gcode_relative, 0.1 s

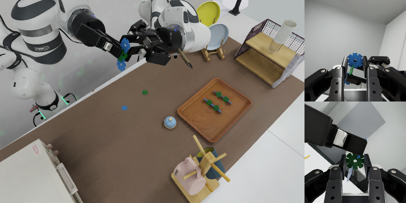R 565 -205 634, 100 6 5, 0 -67 74, 32. L 569 -184 652, 4 -90 43, -96 9 27, 32. Camera 877 -376 957, -42 36 -83, 65 76 -1

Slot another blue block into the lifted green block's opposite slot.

T1 G91 G1 X0.3 Y-0.3 Z0.0 A0.0 B0.0 C0.0 S0.0
T2 G91 G1 X-0.4 Y0.3 Z0.0 A0.0 B0.0 C0.0 S0.2
